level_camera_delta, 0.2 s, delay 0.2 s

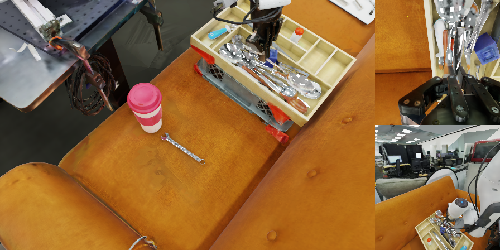R 214 519 489, 20 95 -23, 71 2 70, 11. Camera 730, -1 89 46, 100 1 0

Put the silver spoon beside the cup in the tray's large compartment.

R514534500500500497489
